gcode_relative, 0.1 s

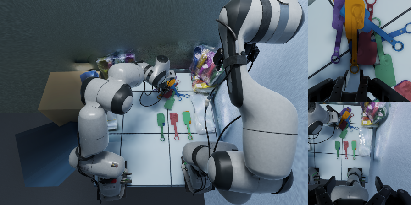R 271 -321 614, 0 0 -100, 0 -100 0, 90. L 518 -82 72, 0 0 -100, -61 -79 0, 29. Camera -171 4 1183, 48 -2 -88, -7 -100 -1

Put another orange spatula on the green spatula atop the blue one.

T2 G91 G1 X11.5 Y-6.9 Z-4.0 A0.0 B0.0 C-0.2 S28.6
